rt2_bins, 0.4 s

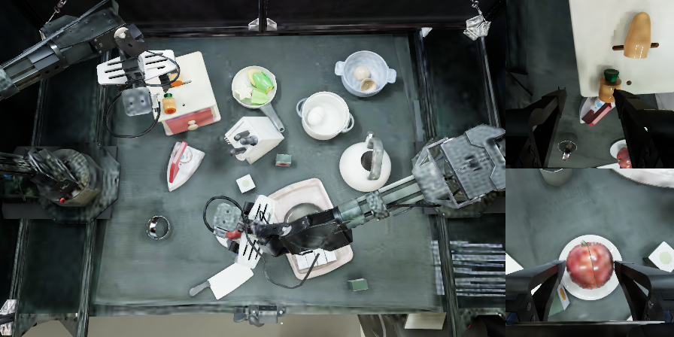R -120 74 54, 19 54 -82, 94 -34 -1, 59. L 169 253 173, -8 0 -100, 21 -98 -2, 49. Camera -196 25 925, 24 1 -97, -1 -100 -1

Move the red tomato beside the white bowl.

0 128 128 128 128 128 128 0 126 124 155 126 137 127 56
